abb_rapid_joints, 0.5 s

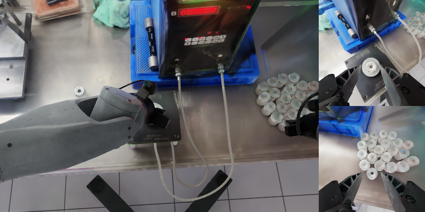R joints 88 -14 -109 -109 103 37 -6, 417 -389 76, 47 9 -88, 18 -98 0, 41. L joints 142 59 -141 -112 -147 28 32, 440 19 152, 40 -26 -88, -53 -85 1, 45. Camera 173 7 879, 35 -1 -94, -4 -100 0
T_ROB_R: MoveAbsJ [87.8,-13.6,-109.1,-108.9,102.7,37.3,-5.5], vmax, fine, tool0;
T_ROB_R: g_MoveTo 41.3;
T_ROB_L: MoveAbsJ [142.4,58.5,-140.9,-112.1,-147.1,28.1,32.4], vmax, fine, tool0;
T_ROB_L: g_MoveTo 44.8;

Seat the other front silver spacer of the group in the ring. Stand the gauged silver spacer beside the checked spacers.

T_ROB_R: MoveAbsJ [87.1,-13.5,-109.0,-108.9,102.5,36.5,-5.6], vmax, fine, tool0;
T_ROB_R: g_MoveTo 41.8;
T_ROB_L: MoveAbsJ [143.0,58.7,-140.8,-112.3,-146.5,27.4,32.4], vmax, fine, tool0;
T_ROB_L: g_MoveTo 46.2;
